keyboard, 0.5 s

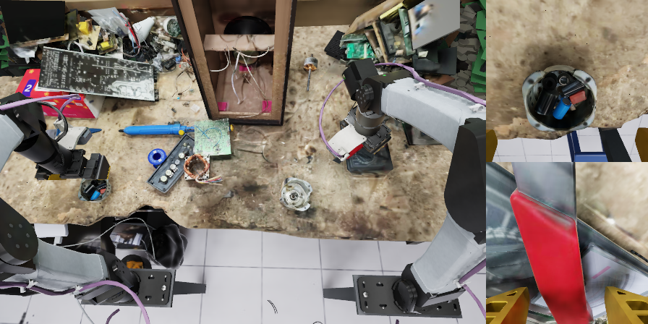R 262 671 360, 21 97 14, -59 1 81, 50. L -436 630 261, 1 100 1, 100 -1 -2, 93. Camera 726, -6 91 41, 100 7 0

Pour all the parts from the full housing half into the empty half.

L> s1
